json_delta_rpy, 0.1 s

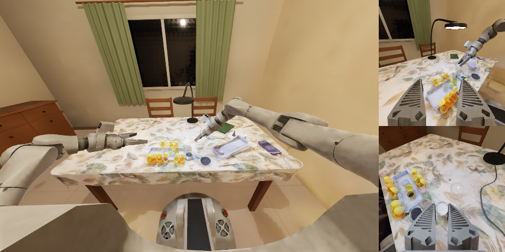R 441 -47 92, 31 50 -81, 75 -66 -12, 40. L 301 320 220, 69 -61 -40, -66 -75 1, 119. Base. Camera -235 24 594, 87 -1 -49, -2 -100 -2

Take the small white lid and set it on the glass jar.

{"right": {"position": {"x": -6.5, "y": -1.3, "z": 2.8}, "rotation": {"roll": 1.1, "pitch": 0.9, "yaw": -0.3}, "grip": 0.30}, "left": {"position": {"x": -1.3, "y": -8.5, "z": 3.0}, "rotation": {"roll": -1.0, "pitch": -0.5, "yaw": -0.9}, "grip": 0.98}}
